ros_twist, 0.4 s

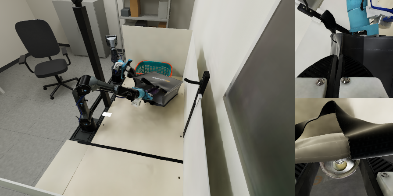R 346 0 149, 22 76 -61, -92 36 12, 57. L 239 52 261, 79 -61 -11, -37 -33 -87, 0. Camera 500 -743 839, -14 70 -70, 98 20 0

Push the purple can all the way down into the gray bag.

right_twist: {linear: {x: -0.012, y: -0.030, z: -0.050}, angular: {x: 0.15, y: -0.15, z: 0.01}}
right_gripper: {position: 0.050}
left_twist: {linear: {x: -0.019, y: -0.052, z: -0.069}, angular: {x: 0.22, y: -0.10, z: 0.01}}
left_gripper: {position: 0.000}
